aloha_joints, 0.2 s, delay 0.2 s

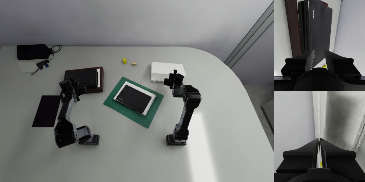R joints -3 115 45 48 -5 -89, 494 -297 117, 93 5 -35, -35 3 -94, 3. L joints 21 69 35 -1 9 97, 343 387 179, 81 12 -58, 57 9 82, 27. Camera -198 -16 1028, 50 -1 -86, 0 -100 1
[0.358, 1.205, 0.610, -0.025, 0.151, 1.685, 0.30, -0.051, 1.999, 0.784, 0.846, -0.093, -1.555, 0.03]

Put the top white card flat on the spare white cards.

[0.358, 1.205, 0.610, -0.025, 0.151, 1.685, 0.31, -0.093, 2.112, 0.870, 0.772, -0.166, -1.586, 0.19]
